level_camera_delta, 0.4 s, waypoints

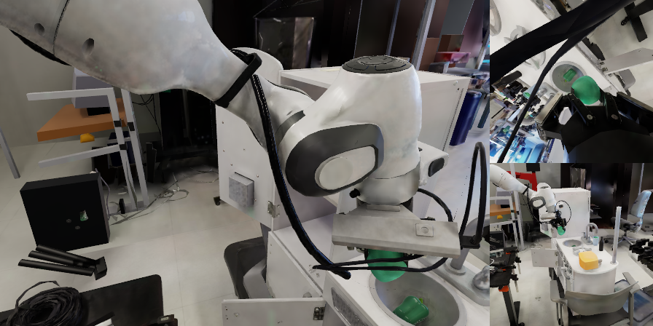R 242 358 372, 29 95 14, -89 22 39, 55. Camera 733, 0 43 90, 100 0 0

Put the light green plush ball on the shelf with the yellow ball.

R396428556533543474460
